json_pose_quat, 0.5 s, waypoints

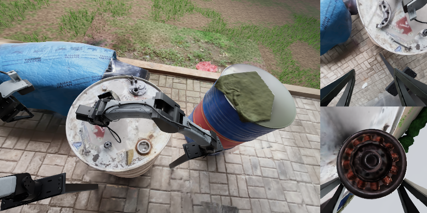R 326 27 80, 81 -26 -52, 58 34 74, 96. L 260 341 212, 15 -20 -97, -77 -64 1, 75. Camera -84 -29 716, 45 -23 -86, -25 -96 12
{"right": {"position": [0.326, 0.027, 0.080], "rotation": [0.459, 0.546, 0.678, 0.176], "gripper": 0.096}, "left": {"position": [0.260, 0.341, 0.212], "rotation": [0.058, 0.900, -0.418, 0.109], "gripper": 0.075}}

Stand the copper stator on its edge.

{"right": {"position": [0.312, 0.037, 0.073], "rotation": [0.509, 0.488, 0.691, 0.157], "gripper": 0.064}, "left": {"rotation": [0.059, 0.900, -0.419, 0.109]}}
